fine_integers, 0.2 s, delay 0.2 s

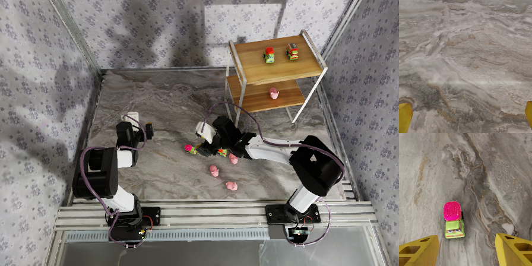R 277 41 88, 33 68 -65, 90 -43 0, 49. L 381 325 61, 87 4 -49, 4 -100 -2, 93. Camera -149 33 951, 48 1 -88, -1 -100 -2
27672,4139,8844,-21254,-13374,-9786,4930,38069,32478,6055,-26802,-417,-15734,9300

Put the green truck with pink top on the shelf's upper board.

26601,5200,7046,-20702,-13946,-9395,4986,38088,32469,6084,-26797,-410,-15749,9300
